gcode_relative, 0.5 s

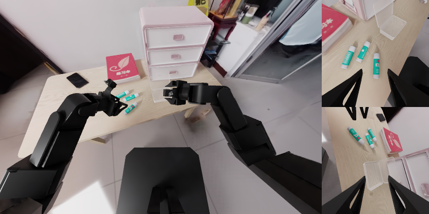R 503 -14 131, 50 66 -56, 76 -3 64, 54. L 462 214 99, 53 -40 -75, -61 -79 0, 59. Base. Camera 217 23 483, 50 -1 -87, -1 -100 1

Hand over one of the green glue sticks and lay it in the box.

T1 G91 G1 X7.7 Y33.7 Z-5.1 A-3.3 B-6.1 C5.3 S54.8
T2 G91 G1 X-2.6 Y1.2 Z-11.7 A0.7 B0.1 C-0.6 S60.1
